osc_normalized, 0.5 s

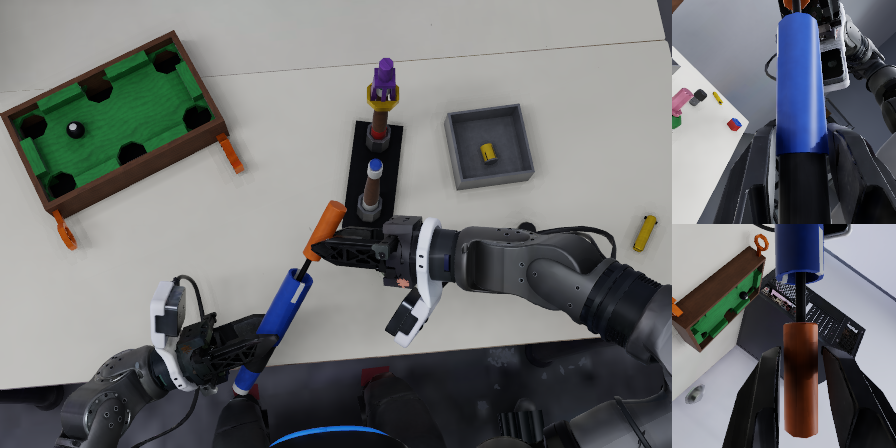R 251 -13 226, 26 91 -32, -44 41 80, 20. L 181 56 152, 19 -94 28, -66 9 74, 28. Camera 75 -3 946, 26 -3 -96, -10 -100 0

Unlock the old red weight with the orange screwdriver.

[0.020, -0.007, -0.014, 0.354, -0.272, 0.325, 1.00, 0.000, 0.000, 0.001, -0.279, 0.233, -0.278, 1.00]
